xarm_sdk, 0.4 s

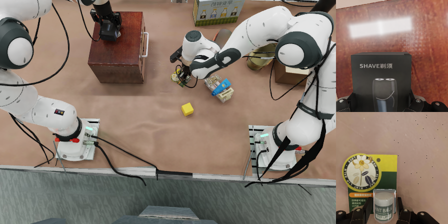R 362 -57 17, 0 0 -100, 75 -66 0, 45. L 505 358 248, 0 0 -100, -13 -99 0, 75. Camera -248 27 1080, 34 2 -94, 4 -100 0
right.set_servo_cartesian([362.2, -57.4, 17.1, 180.0, 0.0, 49.0])
right.set_gripper_position(437)
left.set_servo_cartesian([504.9, 358.0, 247.7, 180.0, -0.3, -7.5])
left.set_gripper_position(718)

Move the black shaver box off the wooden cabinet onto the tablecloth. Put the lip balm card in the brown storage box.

right.set_servo_cartesian([362.3, -57.4, 19.3, 180.0, -0.1, 49.0])
right.set_gripper_position(0)
left.set_servo_cartesian([504.8, 358.0, 248.2, 180.0, -0.3, -7.5])
left.set_gripper_position(320)
